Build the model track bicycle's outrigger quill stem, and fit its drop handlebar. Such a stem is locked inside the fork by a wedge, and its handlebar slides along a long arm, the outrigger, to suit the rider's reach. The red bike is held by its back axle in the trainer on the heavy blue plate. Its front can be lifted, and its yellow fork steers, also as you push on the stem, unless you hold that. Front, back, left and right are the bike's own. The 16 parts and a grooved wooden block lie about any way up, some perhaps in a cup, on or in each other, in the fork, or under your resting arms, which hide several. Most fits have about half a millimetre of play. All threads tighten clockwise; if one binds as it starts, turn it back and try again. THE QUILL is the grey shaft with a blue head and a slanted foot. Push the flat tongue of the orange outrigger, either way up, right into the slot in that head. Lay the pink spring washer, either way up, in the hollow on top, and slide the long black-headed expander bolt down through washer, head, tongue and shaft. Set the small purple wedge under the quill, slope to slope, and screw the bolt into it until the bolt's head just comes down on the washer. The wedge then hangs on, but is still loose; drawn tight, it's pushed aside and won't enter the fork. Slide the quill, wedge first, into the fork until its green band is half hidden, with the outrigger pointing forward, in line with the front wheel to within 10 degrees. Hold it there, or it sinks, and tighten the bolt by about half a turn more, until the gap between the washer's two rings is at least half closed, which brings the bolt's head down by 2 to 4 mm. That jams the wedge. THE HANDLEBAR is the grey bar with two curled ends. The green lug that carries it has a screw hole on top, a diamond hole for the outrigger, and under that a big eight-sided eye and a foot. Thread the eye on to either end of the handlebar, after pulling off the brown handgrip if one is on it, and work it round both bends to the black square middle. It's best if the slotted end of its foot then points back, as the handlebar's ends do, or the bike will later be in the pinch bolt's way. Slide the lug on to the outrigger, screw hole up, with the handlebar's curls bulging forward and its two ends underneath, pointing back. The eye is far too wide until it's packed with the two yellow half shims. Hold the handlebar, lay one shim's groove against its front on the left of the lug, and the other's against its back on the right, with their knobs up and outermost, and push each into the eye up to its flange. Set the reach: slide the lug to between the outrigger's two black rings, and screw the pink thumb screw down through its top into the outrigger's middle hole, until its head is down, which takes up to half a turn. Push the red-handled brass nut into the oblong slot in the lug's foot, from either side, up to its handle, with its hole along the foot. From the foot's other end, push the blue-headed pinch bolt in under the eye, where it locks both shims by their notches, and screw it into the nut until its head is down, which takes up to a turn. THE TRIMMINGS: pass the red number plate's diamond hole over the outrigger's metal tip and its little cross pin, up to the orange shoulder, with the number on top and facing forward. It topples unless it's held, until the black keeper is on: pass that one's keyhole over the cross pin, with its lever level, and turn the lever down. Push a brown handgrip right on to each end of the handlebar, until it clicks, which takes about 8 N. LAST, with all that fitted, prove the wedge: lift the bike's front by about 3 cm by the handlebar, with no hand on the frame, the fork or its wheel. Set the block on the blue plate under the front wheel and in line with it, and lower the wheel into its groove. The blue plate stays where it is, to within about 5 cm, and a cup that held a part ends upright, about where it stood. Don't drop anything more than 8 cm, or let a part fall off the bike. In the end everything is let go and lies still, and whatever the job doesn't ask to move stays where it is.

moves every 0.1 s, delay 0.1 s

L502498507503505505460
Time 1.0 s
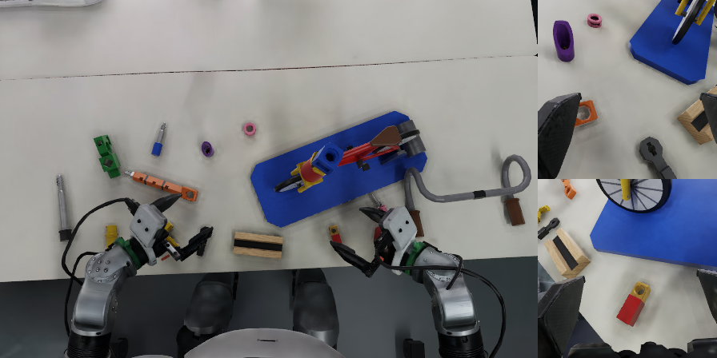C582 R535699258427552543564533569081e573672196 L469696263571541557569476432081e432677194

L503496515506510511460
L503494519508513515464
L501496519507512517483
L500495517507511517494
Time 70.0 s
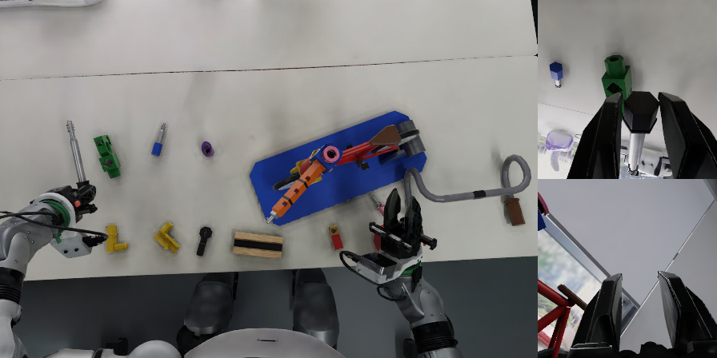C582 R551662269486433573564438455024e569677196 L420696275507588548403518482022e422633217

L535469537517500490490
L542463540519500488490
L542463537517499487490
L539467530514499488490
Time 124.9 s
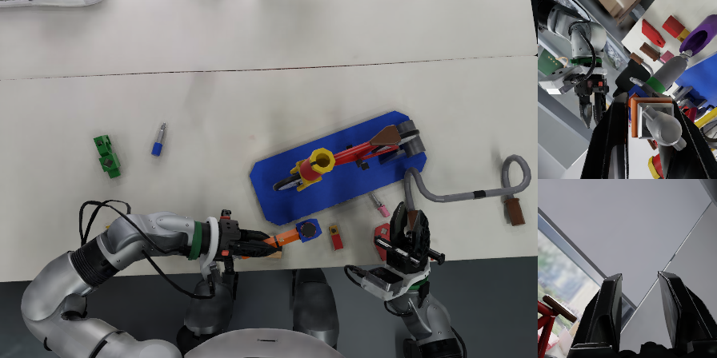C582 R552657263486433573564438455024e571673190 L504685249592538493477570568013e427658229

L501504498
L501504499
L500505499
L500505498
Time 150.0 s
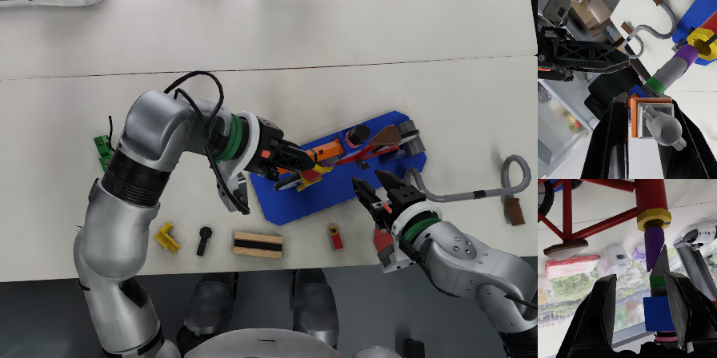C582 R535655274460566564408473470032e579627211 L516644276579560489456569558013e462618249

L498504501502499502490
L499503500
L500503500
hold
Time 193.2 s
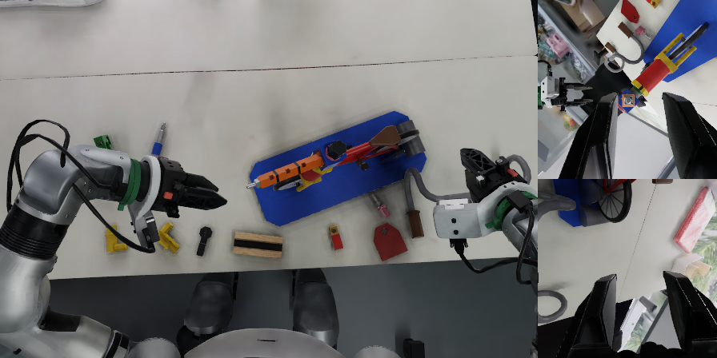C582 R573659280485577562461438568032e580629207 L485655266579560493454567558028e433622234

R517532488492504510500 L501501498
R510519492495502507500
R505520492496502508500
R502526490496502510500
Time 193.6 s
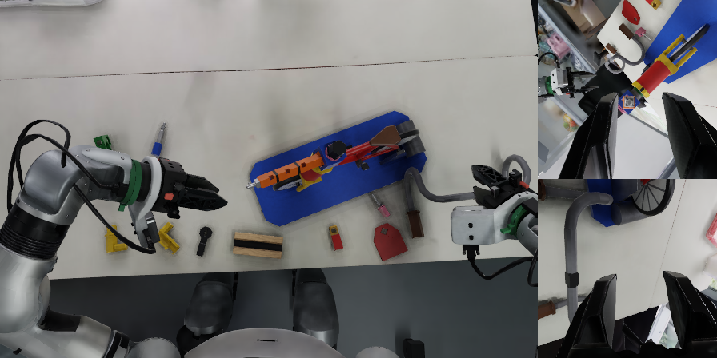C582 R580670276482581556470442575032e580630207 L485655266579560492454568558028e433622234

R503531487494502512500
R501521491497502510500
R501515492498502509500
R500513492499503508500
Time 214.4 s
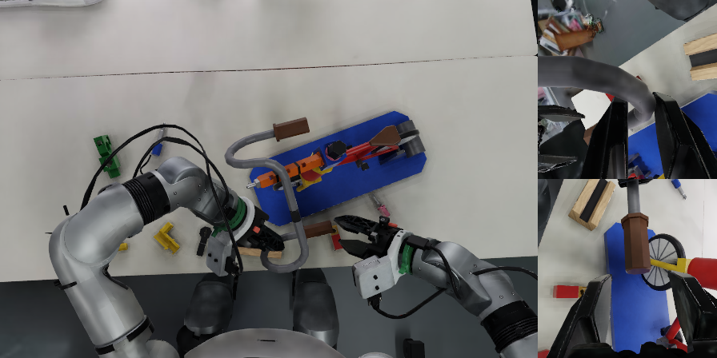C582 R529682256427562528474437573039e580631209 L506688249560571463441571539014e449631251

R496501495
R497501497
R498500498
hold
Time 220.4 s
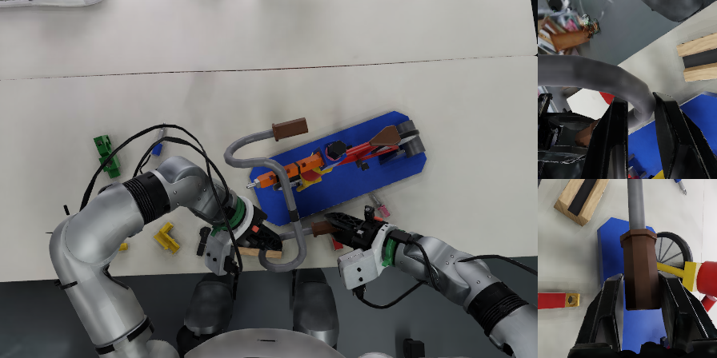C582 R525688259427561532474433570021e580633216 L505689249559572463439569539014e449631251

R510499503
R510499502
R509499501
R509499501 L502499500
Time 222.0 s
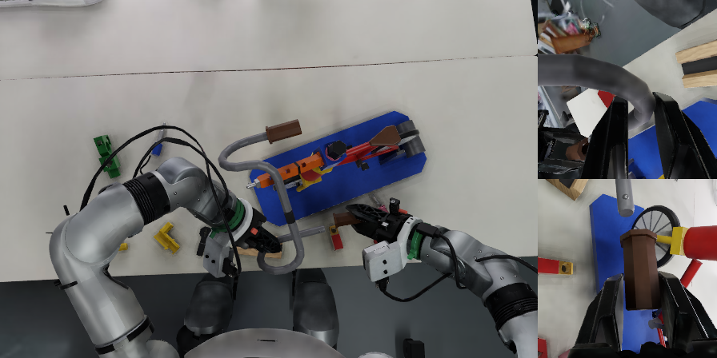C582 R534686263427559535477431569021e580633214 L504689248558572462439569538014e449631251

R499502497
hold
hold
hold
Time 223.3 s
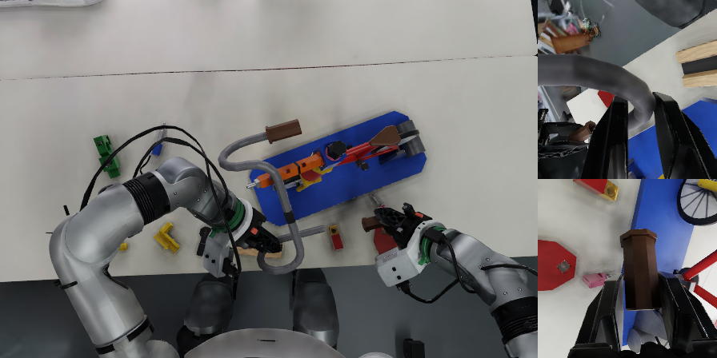C582 R549692263456582537444443559021e580631210 L504689248558572462439569538014e449631251

R522500510504501477490
R522501510505502478490
R522501510505503478490
R520504509507502478490
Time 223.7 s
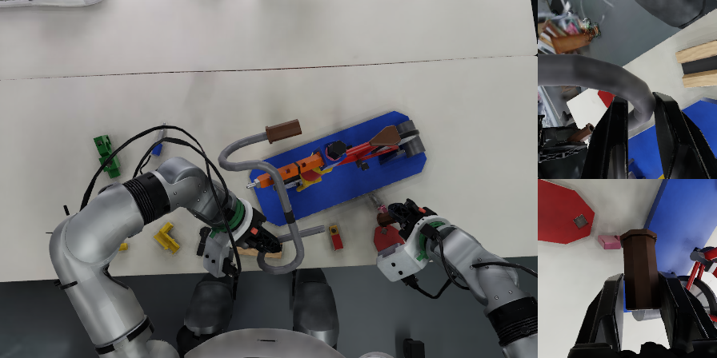C582 R556693265479590539430458558021e580630210 L504689248558572462439569538014e449631251

R519507509509501478490
R518510507510498478490
R518512504510496479490
R519510502510495479490
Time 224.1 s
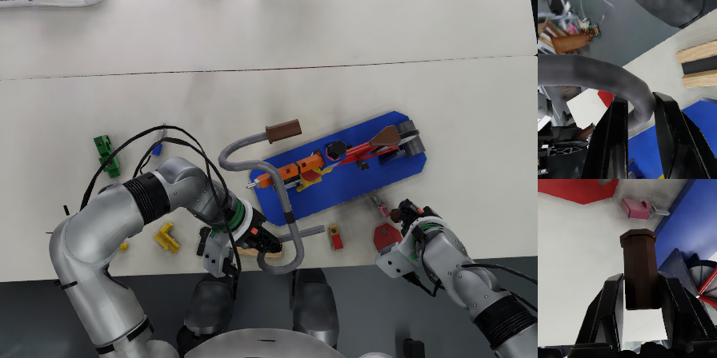C582 R563696266502588547421472555021e580631211 L504689248558572462439569538014e449631251

R521509501510494479490
R523506501510496478490
R524504500509497478490
R516501501507498486490
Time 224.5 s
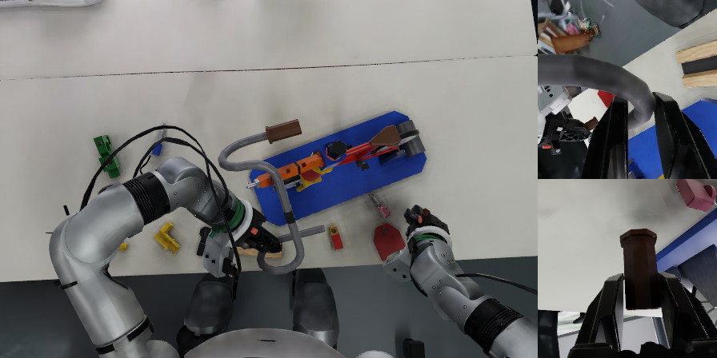C582 R570701266521581555414489549021e581633213 L504689248558572462439569538014e449631251

R514501500506499489490
R513503499505500490490
R514504498504501489490
R511501499504501492490
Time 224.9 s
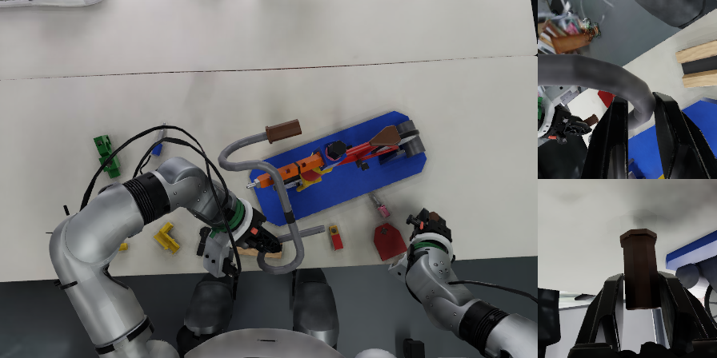C582 R575702265531575559412498548021e581635215 L504689248558572462439569538014e449631251

R506503500503500495490
R503505501
R502507501
R502507500
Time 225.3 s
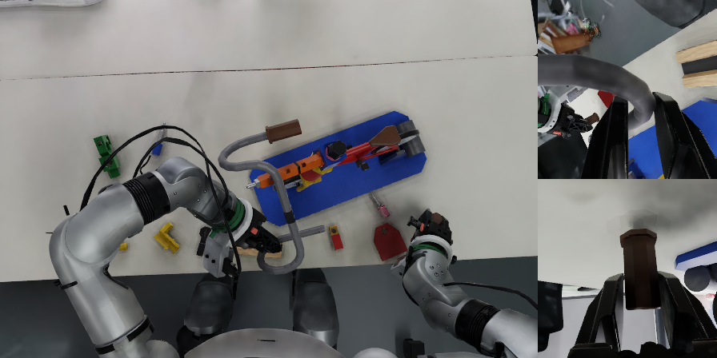C582 R577704265535572560412502548021e581637217 L504689248558572462439569538014e449631251

R501507500
R501505500
R501502500
hold
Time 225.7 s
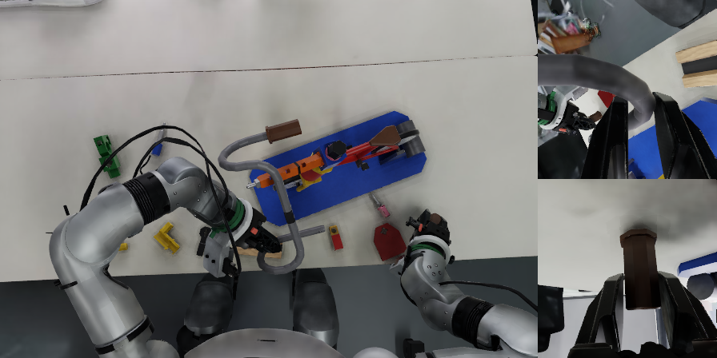C582 R577706265536571560413502549021e581639218 L504689248558572462439569538014e449631251

hold
hold
R500502500
R500504500
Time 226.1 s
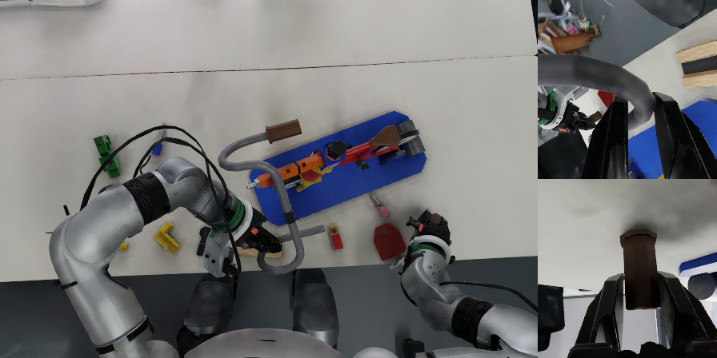C582 R577707265536571561413502549021e581640218 L504689248558572462439569538014e449631251

R500505500
R500504501
R500505500
R500506499
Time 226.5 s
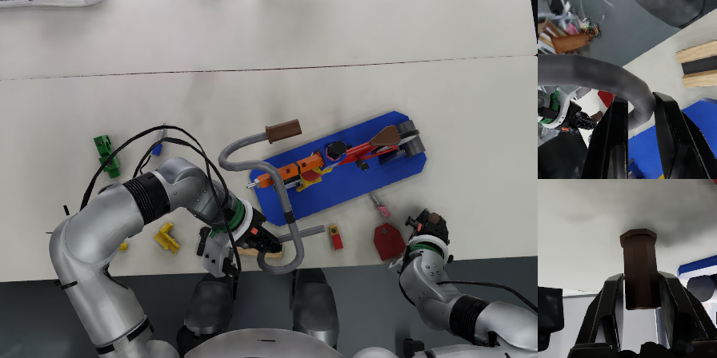C582 R577707265536570562413501549021e581641219 L504689248558572462439569538014e449631251

R500500500500500500490
R500500500500500500490
R500500499
hold
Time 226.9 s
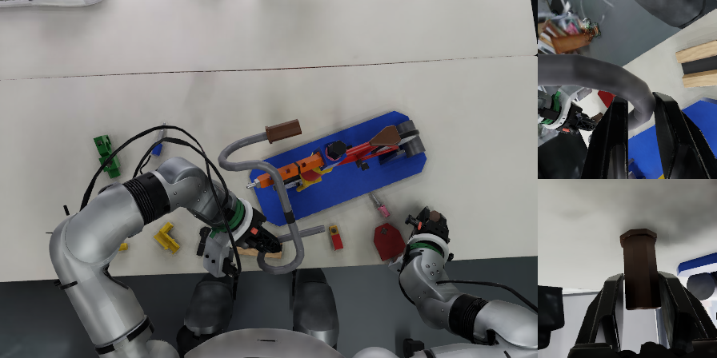C582 R577707266536569563413501549021e580641220 L504689248558572462439569538014e449631251

hold
R500500499500500500514
R500500499500500500512
R500500499500500500509
hold
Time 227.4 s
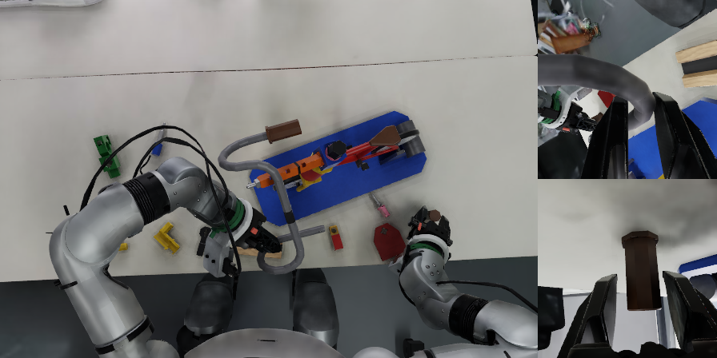C582 R577708266536569562413501549031e581641220 L504689248558572462439569538014e449631251

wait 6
R499496497 L495500500
R497493494 L489500499
R493487488 L479495501507502501490
R489484484 L473492502513504503490
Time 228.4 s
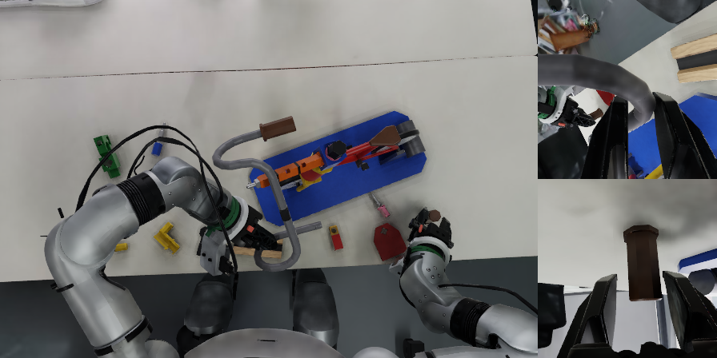C582 R577706264536569563413501549031e581640218 L502689250559573464439569539014e447630249

R491477489502499500500 L470491504517505506490
R493472496504499500500 L470494505519504507490
R498473512504497499500 L471496508519503509490
R498477525502494498500 L474498508518503509490
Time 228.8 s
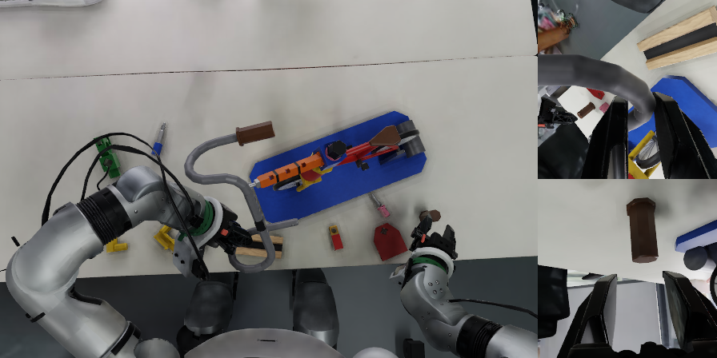C582 R576696262538566565413500550031e581635212 L491685252553582479436555554014e439625243

R499487522500495499500 L483500506512502507490
R503498516498500497500 L483500508512501508490
R503504515498503495500 L482498511515501509490
R500502497497503499500 L481496514517500510490
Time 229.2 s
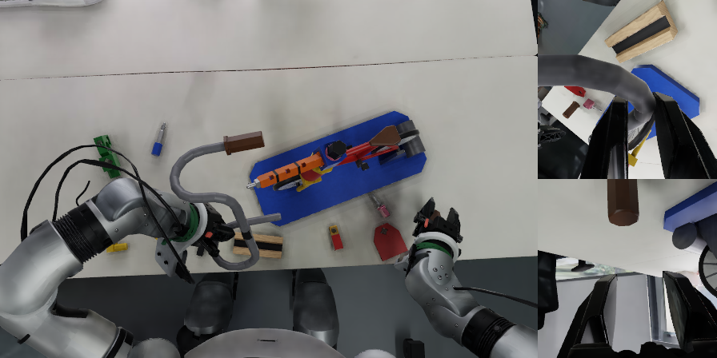C582 R575692269536565567411502546031e581633211 L485684256546589494433539563014e435623238

R499498476496503503500 L484497513515500510490
R496497467495502506500 L488498511512499508490
R492502480496499505500 L491496509510495508490
R493502493498498503500 L494493509509491507490
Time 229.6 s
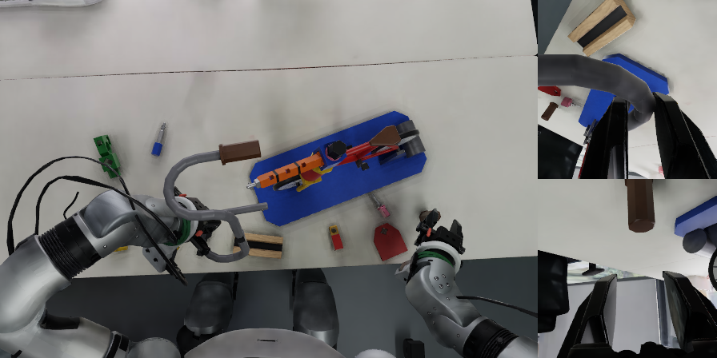C582 R576691262538568563414502550031e581631208 L479682260536593511429520568014e433621234

R496503499 L498500496500492505490
R498502499 L498509485492494504490
R499502499 L499512482490496503490
R499502499 L502512487493500504490e503506508
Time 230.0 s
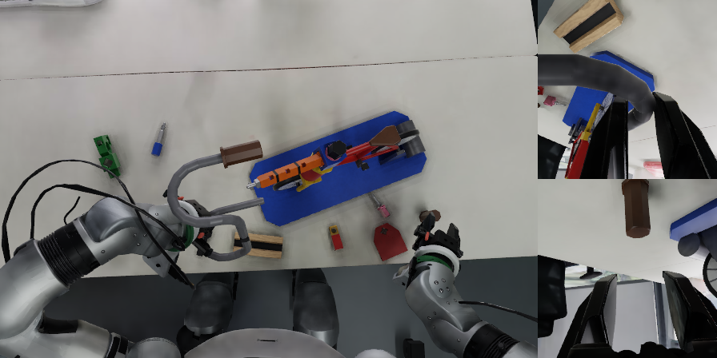C582 R575692261536569563413501549031e580631206 L478681259529594515423514562014e433620233

L503512492497503505490e504506510
L505510495499505504490
L505507498501505503490
L504508498501504503490
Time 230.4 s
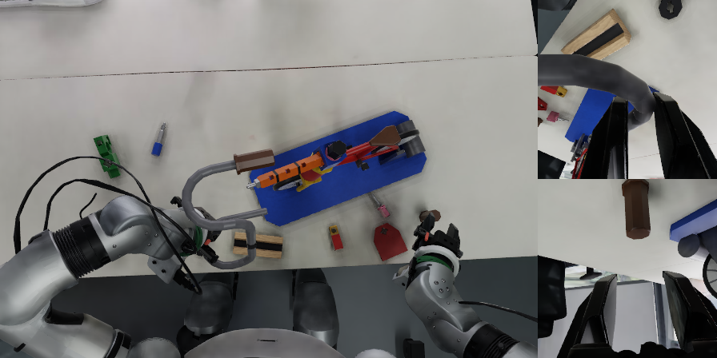C582 R575692261536569563413501549031e580631206 L480685256525596510424513564014e435621236

L504509498501504504490
L504509497500504504490
L502507498500503503490
L500505499
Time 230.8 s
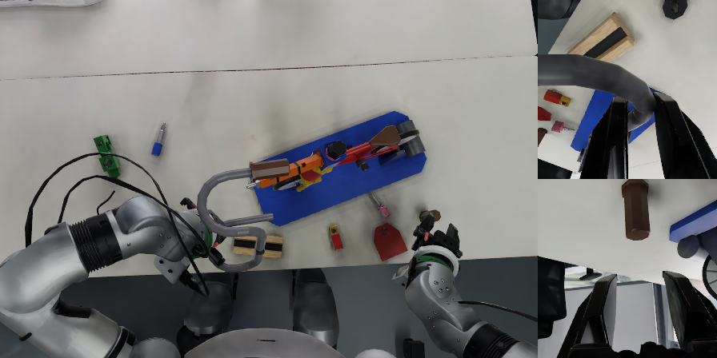C582 R575692261536569563413501549031e580631207 L482687256523597510427510568014e437622239

L499503499
L499503499
L498503499
L499503499
L499502500
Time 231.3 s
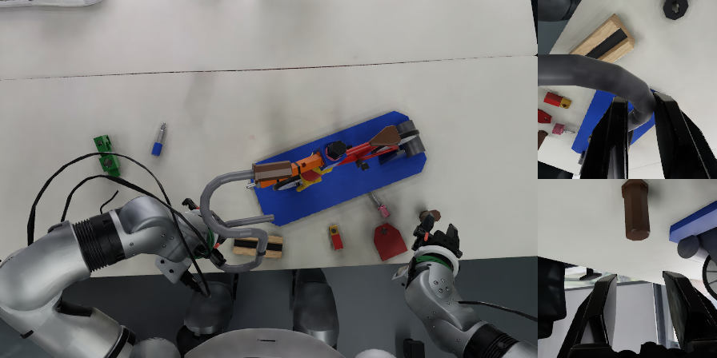C582 R575692261536569563413501549031e580631207 L482688256522597510428509569014e437622240

hold
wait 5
R497489515504494499500
R493479529509488497500
R491469539512483496500
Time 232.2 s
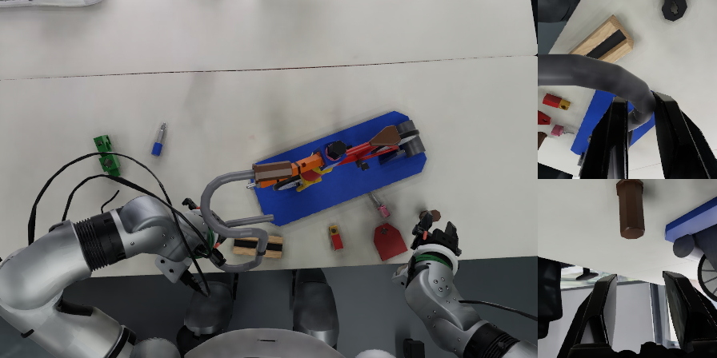C582 R573691264533568566411500545031e580631207 L482688256522597510428509569014e438622240

R491466539512482496500
R487464536511481496500
R485464532510481497500
R480467527508480498500
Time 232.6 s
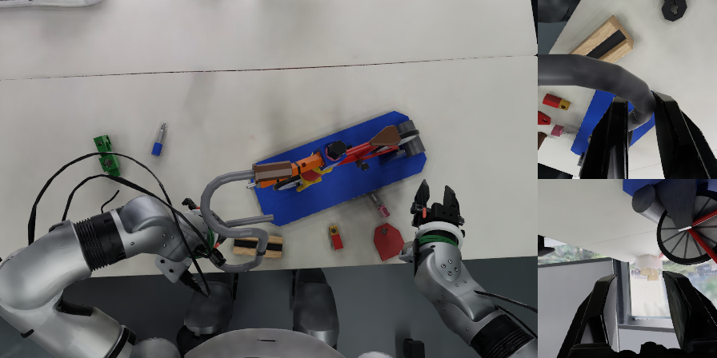C582 R568680276518558580403499523031e580630206 L482688256521597510428509569014e438622240

R478469523506480499500
R473474516504479500500
R470478511502479501500
R468483505500479502500
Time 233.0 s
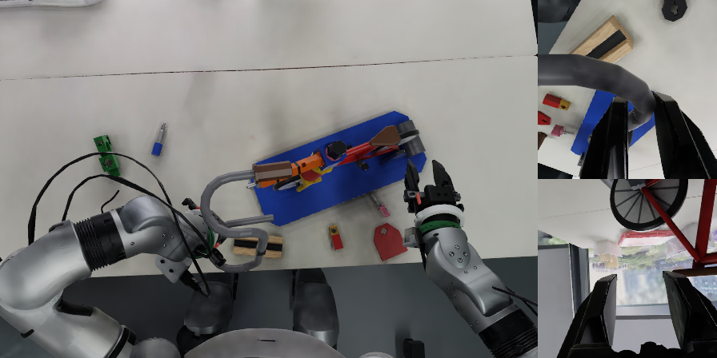C582 R559672283497553585400498497031e580629207 L482688256522597510428509569014e438622240

R467485501499479502500
R468488497498479502500
R468489495498479502500
R470490492498479502500
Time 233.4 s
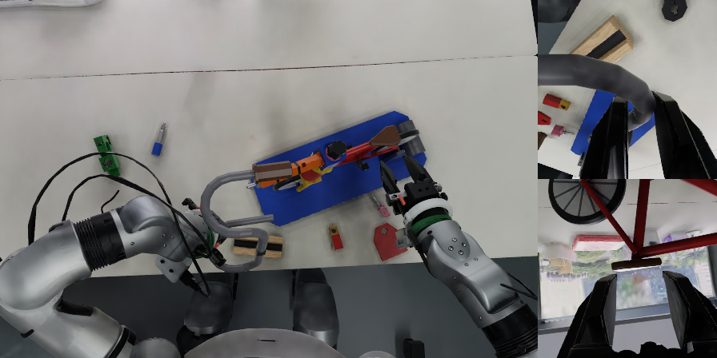C582 R547669282473556578404494471031e580629208 L482688256522597510428509569014e438622240

R471490490498479501500
R475489488499479500500
R478488487500479499500
R483486487502479498500
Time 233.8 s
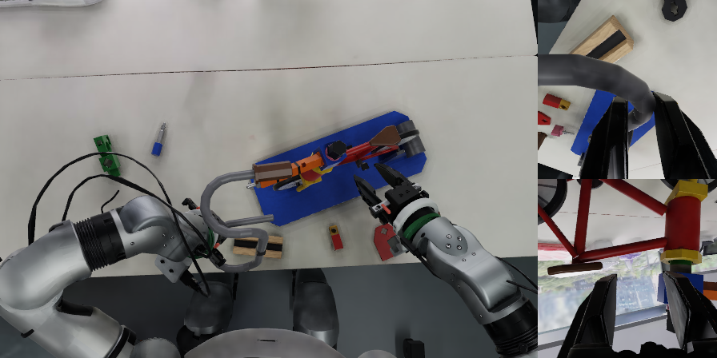C582 R537667277452559565415490448031e580629209 L482688256521597510428509569014e438622240

R486484487503479497500
R492480489505479495500
R496478491506480494500
R497476494507480494500
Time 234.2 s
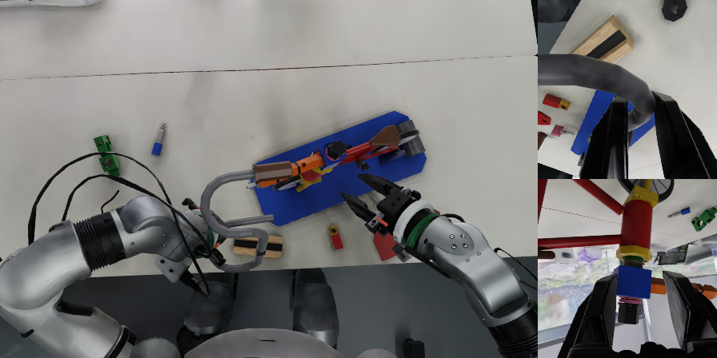C582 R531663272438560551432492427031e580628209 L482688256522597510428509569014e438622240

R496475495507480495500
R490475495505480498500
R485477494503480501500
R479480492501480504500
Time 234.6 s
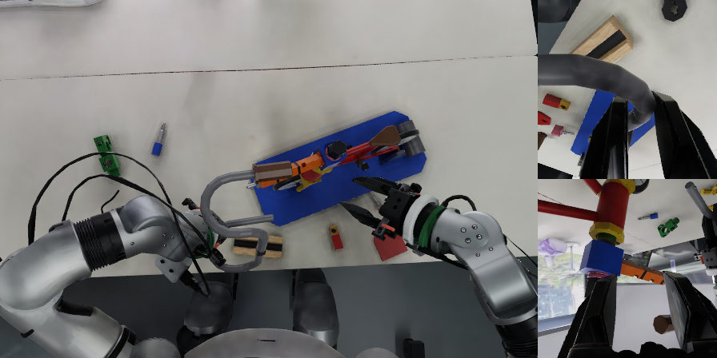C582 R528657268429561536453498412031e579628212 L482688256522597510428509569014e438622240

R477482491499481506500
R474483490498481508500
R473483489497482508500
R473484487496482509500e495506522
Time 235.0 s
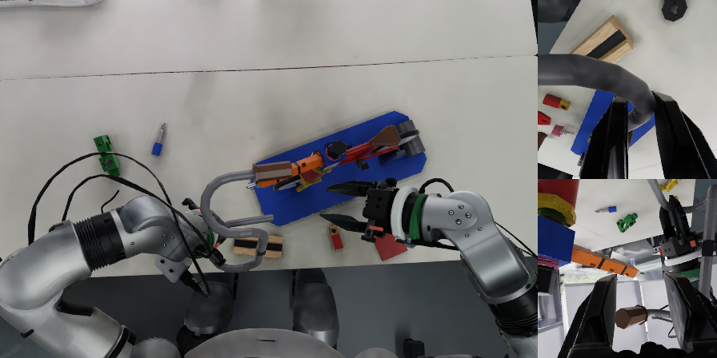C582 R519653264419557514477490403031e578627219 L482688256521597510428509569014e438622240

R474484486495483510500e495507522
R483484492499489508500
R485481493501491508500
R486485491498490507500
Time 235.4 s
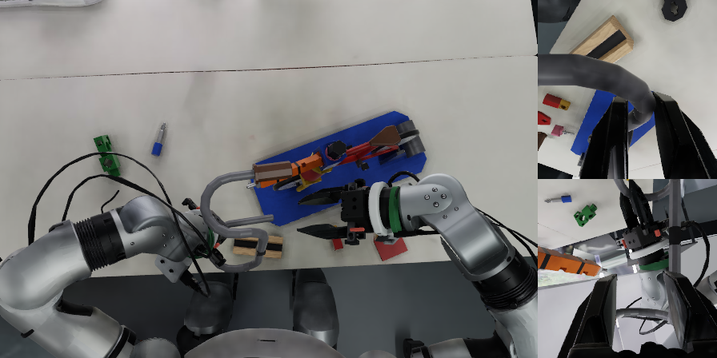C582 R511651259414550494496482402031e576629226 L482688256521597510428509569014e438622240

R485486490497489508500
R491488495499494506500
R492488496500495505500
R492488496499495505500
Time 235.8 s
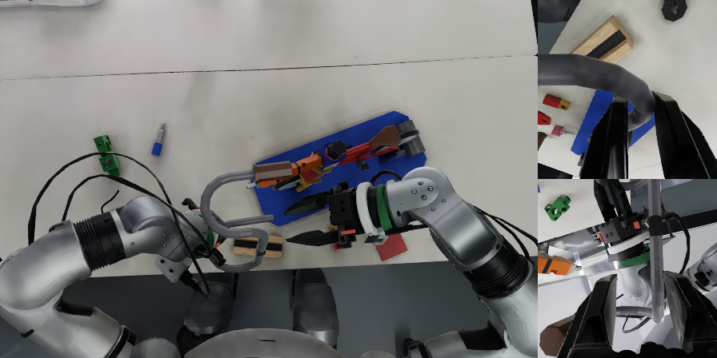C582 R507650255412545482508477403031e575630229 L482688256521597510428509569014e438622240

R492488496499495505500
R493488496499496505500
R493489496500496505500
R493489496500495505500
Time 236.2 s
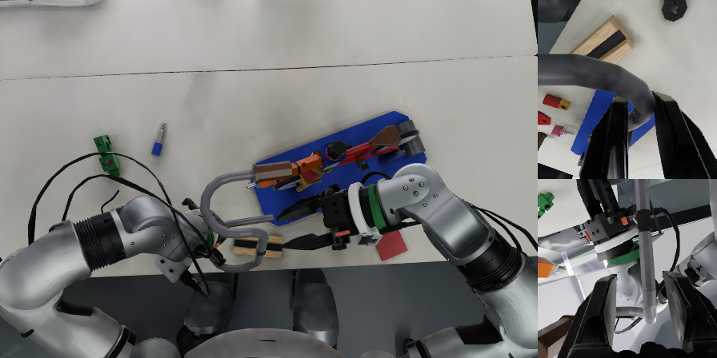C582 R505649253412541475515474405031e574630231 L482688256521597510428509569014e438622240

R494489497500496505500
R496490499501498504500
R498491501501500503500
R499492501
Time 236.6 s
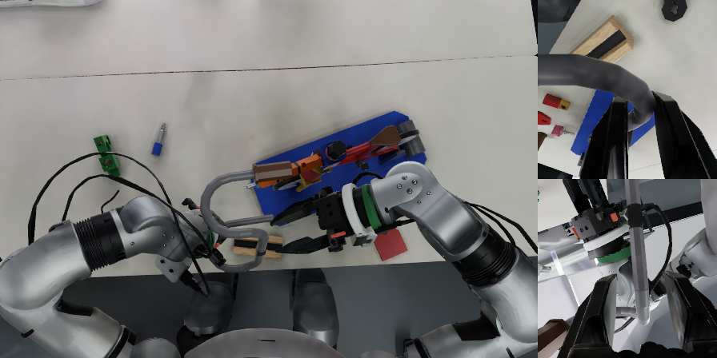C582 R503648252412538471520473406031e573630232 L482688256521597510428509569014e438622240

R499492502
R499492502
R499492502
R499494501
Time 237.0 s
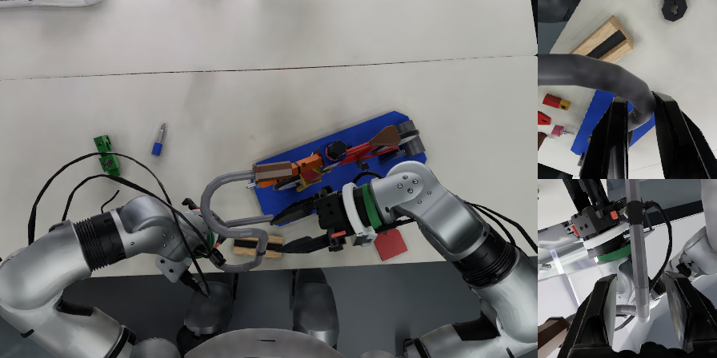C582 R503647252412538471520473406031e573630232 L482688256521597510428509569014e438622240

R499496500
R500497500
hold
hold
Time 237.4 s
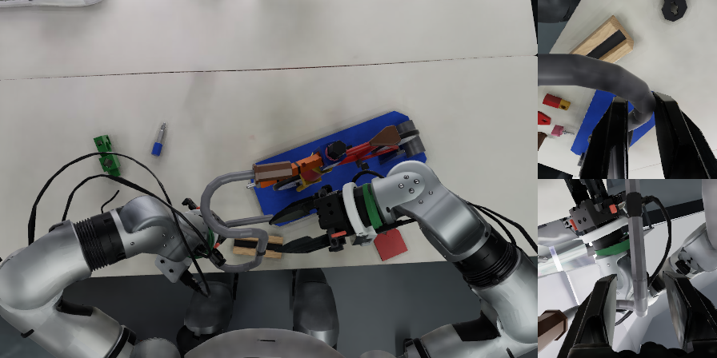C582 R503646252412537471520474406031e573630232 L482688256521597510428509569014e438622240

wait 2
R494502499
R489503498501501500500
R487504496
R490503496
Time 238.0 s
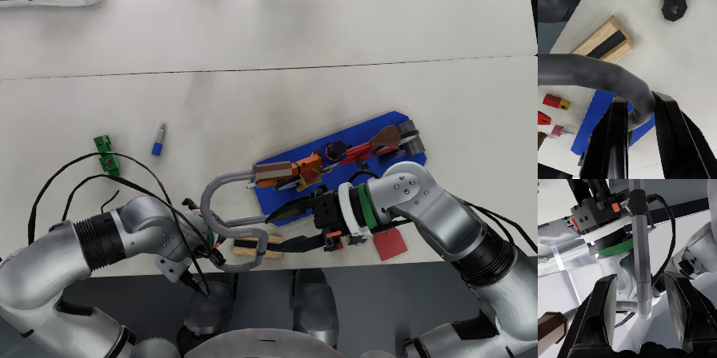C582 R501646252411537472519474405031e573630233 L482688256521597510428509569014e438622240

R492503496
R492503497
R492503496
R493503497
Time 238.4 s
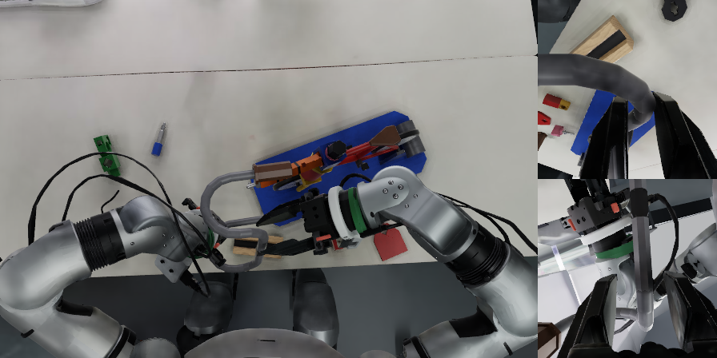C582 R498647251411537473519475405031e572631234 L482688256521597510428509569014e438622240

R494503497
R493503497
R495503497
R497502497
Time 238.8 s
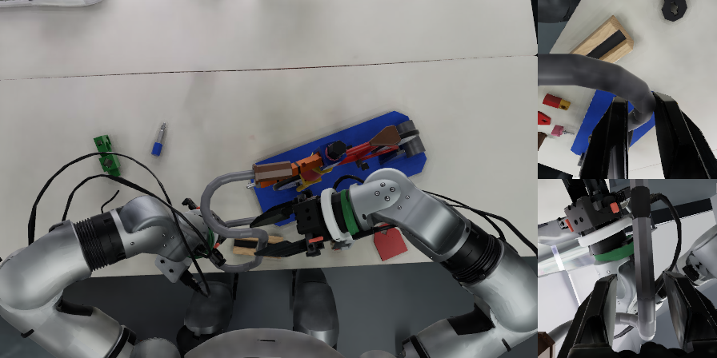C582 R496648251411537473519475405031e571631235 L482688256521597510428509569014e438622240

R499502498
R499502499
R499502499
R499502499
R500502499
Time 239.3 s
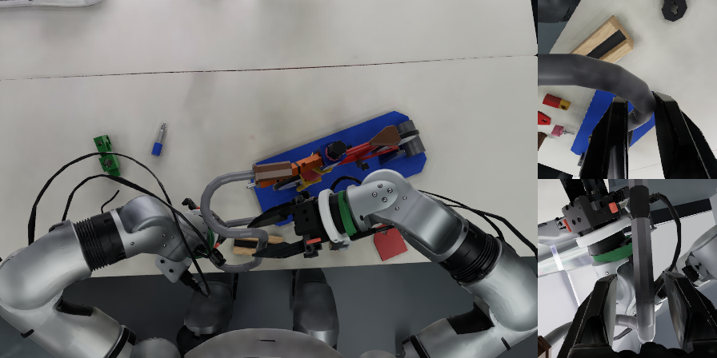C582 R496648250411537473519475405031e571631235 L482688256521597510428509569014e438622240

hold
R500501500500501500469
R500501500500501500469
R500500500500501500483
